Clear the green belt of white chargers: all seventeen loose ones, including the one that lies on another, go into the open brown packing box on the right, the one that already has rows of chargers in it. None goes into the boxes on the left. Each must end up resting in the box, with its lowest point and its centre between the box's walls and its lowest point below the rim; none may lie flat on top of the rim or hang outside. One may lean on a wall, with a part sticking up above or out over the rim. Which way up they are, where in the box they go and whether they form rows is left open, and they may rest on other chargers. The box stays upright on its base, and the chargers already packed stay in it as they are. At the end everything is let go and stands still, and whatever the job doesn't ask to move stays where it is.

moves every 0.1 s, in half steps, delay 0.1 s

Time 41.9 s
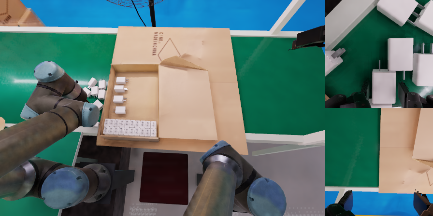C569 R592583328503586551400501503087 L406685323500600500431500572039

L500500500500500500466
L500470500500500500466
L500442500500500500466
L520412499502516500490
L538408499500534500490
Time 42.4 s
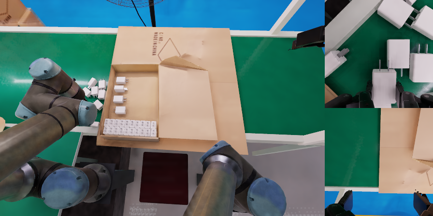C569 R592583328503586551400501503087 L406679322500600500431500573034

L566410495502546500490
L576418495500546500490
L588428491500544500490
L588432493500546500490
L592438493500546500490
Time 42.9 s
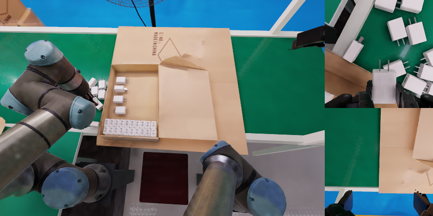C569 R592583328503586551400501503087 L421660321500600500459500591034

L594438493500546498490
L562462495500528500490
L526482496500512500490
hold
hold
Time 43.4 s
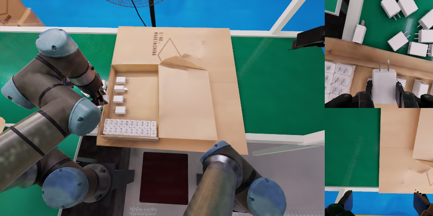C569 R592583328503586551400501503087 L435651320500600500481500598034

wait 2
L519512503502504500490
L564542507500512500490
L618582505500520500490
L648606491498526500490
L640604476500524500490
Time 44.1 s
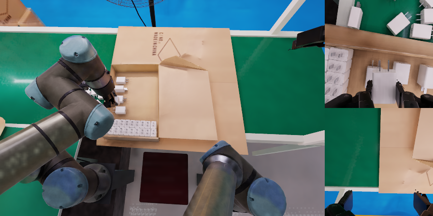C569 R592583328503586551400501503087 L448660321500600500489500599034

L597574474500518500490
L546536483500508500490
L511510494
hold
hold
